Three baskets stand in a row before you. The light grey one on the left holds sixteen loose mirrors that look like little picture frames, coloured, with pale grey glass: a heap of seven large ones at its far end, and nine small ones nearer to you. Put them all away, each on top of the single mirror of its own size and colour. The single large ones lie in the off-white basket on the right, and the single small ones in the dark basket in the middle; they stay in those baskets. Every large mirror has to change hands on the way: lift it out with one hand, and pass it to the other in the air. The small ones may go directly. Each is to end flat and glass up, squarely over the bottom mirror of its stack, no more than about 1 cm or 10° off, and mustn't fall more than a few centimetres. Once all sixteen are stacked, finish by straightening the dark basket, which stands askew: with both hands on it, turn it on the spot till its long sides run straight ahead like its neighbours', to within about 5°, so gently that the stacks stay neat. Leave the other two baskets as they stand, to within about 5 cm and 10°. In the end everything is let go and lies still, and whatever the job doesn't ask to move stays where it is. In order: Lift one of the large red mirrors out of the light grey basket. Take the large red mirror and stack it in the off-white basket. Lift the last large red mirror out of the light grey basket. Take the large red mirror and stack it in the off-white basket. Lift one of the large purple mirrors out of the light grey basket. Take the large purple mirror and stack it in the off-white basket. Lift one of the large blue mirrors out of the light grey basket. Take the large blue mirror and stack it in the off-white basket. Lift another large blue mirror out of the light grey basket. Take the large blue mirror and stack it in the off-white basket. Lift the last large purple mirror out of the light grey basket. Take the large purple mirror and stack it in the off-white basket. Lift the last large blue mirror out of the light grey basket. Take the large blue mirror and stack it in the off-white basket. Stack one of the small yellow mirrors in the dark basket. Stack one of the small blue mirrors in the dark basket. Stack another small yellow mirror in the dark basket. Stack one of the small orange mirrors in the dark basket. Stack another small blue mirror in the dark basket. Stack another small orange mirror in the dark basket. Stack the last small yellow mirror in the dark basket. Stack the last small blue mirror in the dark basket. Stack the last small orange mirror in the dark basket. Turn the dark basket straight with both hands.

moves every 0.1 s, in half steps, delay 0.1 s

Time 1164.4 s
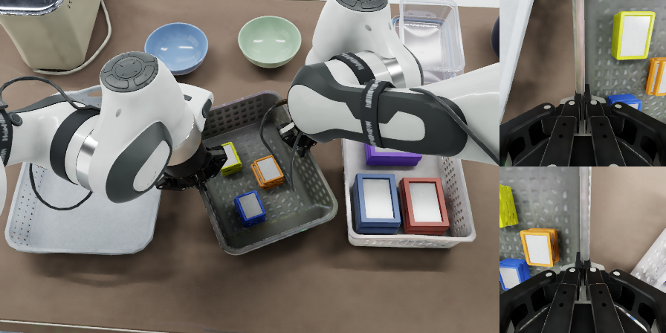C562 R526704368487599494593515534005e590589279 L478704351516599505593483534006e409580263

R513498483502518502495 L495500514502518502494
R513498483502520502495 L495500516502520502494
R513498481502522502495 L497500518500520502494
R513498481500522502495 L497498518500520502494
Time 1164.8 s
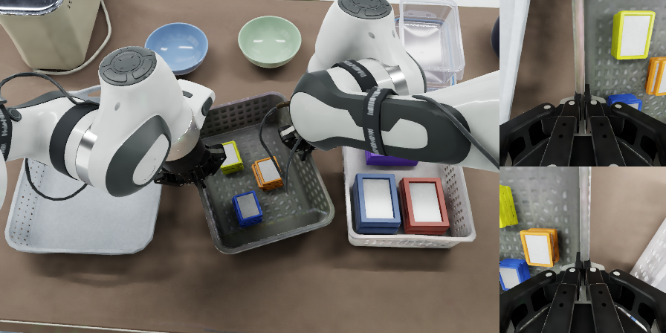C562 R526704365486599495595515527005e591588277 L477704352516599504595484526006e410580264

R513498481500522502495 L497500520500520500494
R511498481502522502495 L497500520502520500494
R511498481502522502495 L498500522502522500494
R511498481502522502495 L497500520502522500494
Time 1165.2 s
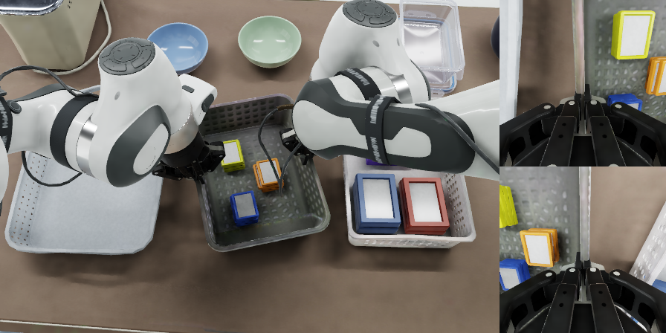C562 R527705363486599497597515518005e591587274 L477704355516599503597484517006e410581266

R509496479500522502495 L497498520500520502494
R509496479500522502495 L497498520500520502494
R507496481500522502495 L497498520500518502494
R507498481502520502495 L497500520502518502494
